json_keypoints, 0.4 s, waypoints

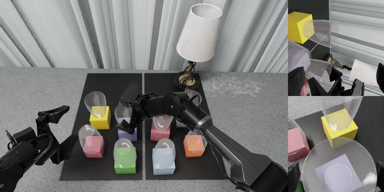R 343 70 144, 27 66 -71, 93 -38 0, 99. L 247 224 235, 89 -30 -34, 37 5 93, 99. Camera -22 4 699, 63 1 -77, 1 -100 0
{"right": {"points": [311.4, -8.4, 229.1, 288.3, 92.8, 144.6, 398.2, 48.0, 144.2]}, "left": {"points": [140.5, 260.7, 276.4, 269.6, 227.5, 290.6, 224.8, 220.9, 180.0]}}

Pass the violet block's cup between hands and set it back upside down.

{"right": {"points": [311.0, -9.2, 228.8, 294.7, 89.5, 144.5, 391.4, 50.4, 144.6]}, "left": {"points": [141.5, 260.6, 278.1, 270.7, 227.0, 290.6, 224.5, 221.1, 180.5]}}
